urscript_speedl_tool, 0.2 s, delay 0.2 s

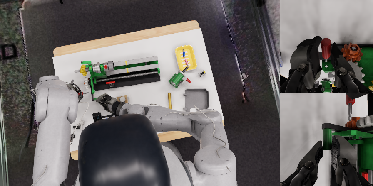R -195 1314 164, -77 52 38, -13 -70 70, 14. L -299 1292 187, 21 98 6, -18 -2 98, 13. Camera 1361, 0 99 15, 100 0 0

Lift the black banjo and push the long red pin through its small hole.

speedl(in_tool([0.015, 0.022, -0.014, 0.22, 0.01, 0.23]), a=5) # right
rq_move(230) # right
speedl(in_tool([0.000, 0.000, 0.000, 0.00, 0.00, 0.00]), a=5) # left
rq_move(255) # left
